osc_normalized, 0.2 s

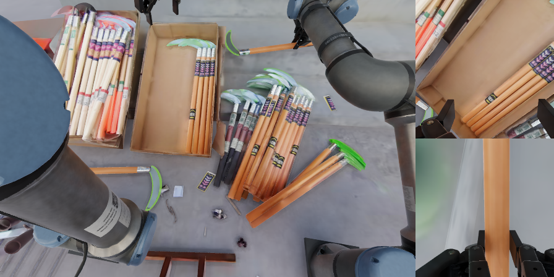R 932 -269 202, 20 13 -97, 93 29 24, 28. L 561 249 453, 13 16 -98, 77 -64 0, 88. Camera -22 16 738, 53 9 -84, 16 -99 0

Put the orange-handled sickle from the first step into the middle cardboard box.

[-0.010, -0.069, 0.093, 0.000, 0.000, 0.000, 1.00, 0.039, -0.037, -0.005, -0.027, -0.001, 0.027, -1.00]
